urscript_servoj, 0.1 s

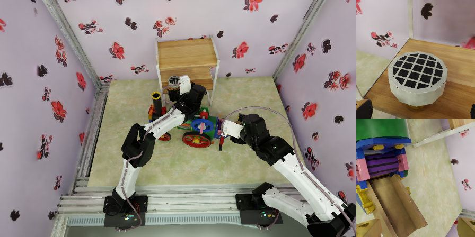R joints 30 54 55 -40 16 -54, 276 -200 239, 77 13 -63, 63 -30 71, 60. L joints -43 122 100 -5 -59 -24, 510 46 230, 91 34 -24, 35 -94 1, 80. Camera -129 44 961, 53 1 -85, -1 -100 -2
servoj([0.5215, 0.9511, 0.9541, -0.7011, 0.2749, -0.9343]) # right
rq_move(90) # right
servoj([-0.7482, 2.1251, 1.7509, -0.0882, -1.0245, -0.4169]) # left
rq_move(35) # left

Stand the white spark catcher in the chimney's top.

rq_move(89) # right
servoj([-0.7472, 2.1288, 1.7451, -0.0936, -1.0344, -0.4246]) # left
rq_move(36) # left
